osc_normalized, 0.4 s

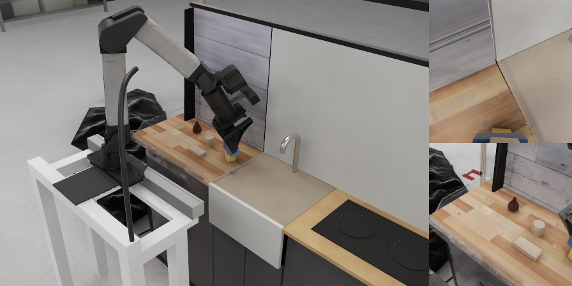R 299 -159 51, 46 -21 -86, -43 -90 0, 55. Camera -515 -940 714, 60 62 -50, 72 -69 0

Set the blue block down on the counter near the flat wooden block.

[-0.118, 0.038, 0.110, 0.001, 0.004, -0.077, 0.61]
